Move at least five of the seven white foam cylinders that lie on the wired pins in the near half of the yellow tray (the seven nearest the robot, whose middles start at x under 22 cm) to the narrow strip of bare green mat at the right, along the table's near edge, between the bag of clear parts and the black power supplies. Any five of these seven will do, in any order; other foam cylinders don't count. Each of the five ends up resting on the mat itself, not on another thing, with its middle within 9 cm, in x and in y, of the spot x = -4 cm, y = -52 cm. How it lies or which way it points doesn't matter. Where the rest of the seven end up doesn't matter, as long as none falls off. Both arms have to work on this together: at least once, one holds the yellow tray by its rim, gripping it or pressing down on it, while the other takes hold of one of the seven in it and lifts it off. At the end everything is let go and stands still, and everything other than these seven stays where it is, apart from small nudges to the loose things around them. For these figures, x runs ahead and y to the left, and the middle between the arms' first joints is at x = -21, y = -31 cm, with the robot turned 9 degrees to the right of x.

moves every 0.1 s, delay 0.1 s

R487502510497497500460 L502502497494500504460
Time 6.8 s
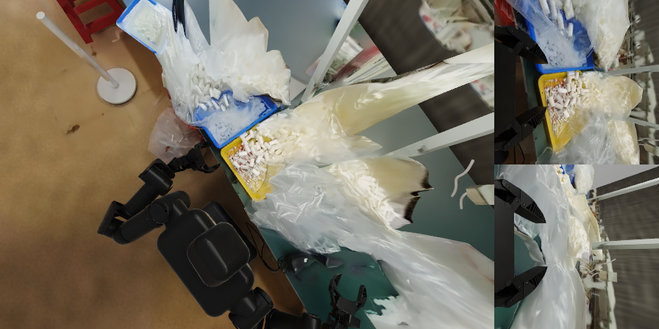C581 R609808188543528586589503454095e509830140 L469838319575557532538502407095e372803236

R475504519493493500460 L504504494488500507460
R460507531488487499460 L506500498488500507460
R452509537484483499460 L504501502488500507460e513528561
R446510540481480499471e512478460 L504501504488500508460e521527567
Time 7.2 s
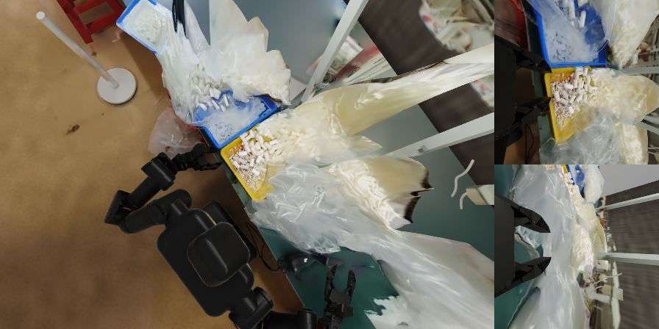C581 R597810197533539586594498465054e509828135 L470842315569570520538488408053e374809248

R445510540479478499481e529472459 L501502507488500508460
R446510538478477499491 L503501508488500507465
R448509538479477499500 L498505506485499509479e484460567
R449508538479477499500 L497506504483499511493e482445568
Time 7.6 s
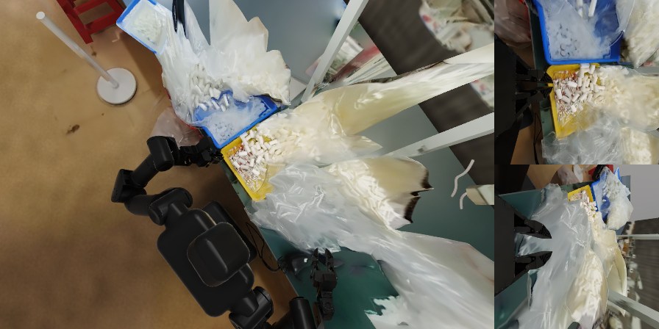C581 R574814215505566575600492501031e527814123 L471843316561579506539476411000e376807276

R448508538479477499500 L496509503481499512500e486438564
R448509538482475498500 L495513502483499512500
R469504523489486498500 L496510501491499507500
R469503524487490498500e566416534 L498508500491500506500
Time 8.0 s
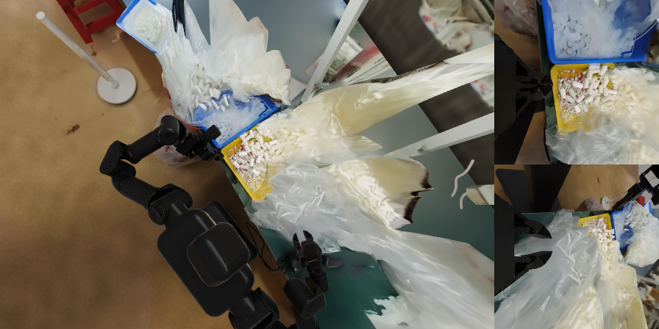C581 R555818229484581556595496532030e555799130 L471846316550586489544464418000e374789296

R459504534485489497500e572410564 L500512500489500506500e507468529
R441504545482484497500e573402595 L500518504490499507500e510468530
R428505551485479496500e561419609 L498522502494500505500
R422505556488475494500e546435618 L500521501498500502500
